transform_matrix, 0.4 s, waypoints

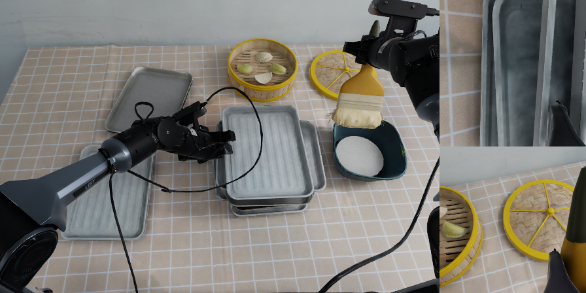R 493 -341 279, 76 -18 -62, -23 -97 -1, 31. L 339 -17 117, 26 -56 -78, 2 -81 59, 24. Camera -3 -2 727, 50 -1 -86, -2 -100 0
right matrix: 0.606 -0.231 0.761 0.493 -0.149 -0.973 -0.176 -0.341 0.781 -0.007 -0.624 0.279; gripper: 0.031
left matrix: 0.964 0.024 0.264 0.339 0.174 -0.808 -0.563 -0.017 0.200 0.589 -0.783 0.117; gripper: 0.024

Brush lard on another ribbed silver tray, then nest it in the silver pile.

right matrix: 0.647 -0.041 0.762 0.533 -0.027 -0.999 -0.030 -0.207 0.762 -0.001 -0.647 0.272; gripper: 0.000
left matrix: 0.962 0.017 0.273 0.345 0.177 -0.801 -0.572 -0.022 0.209 0.598 -0.773 0.115; gripper: 0.013
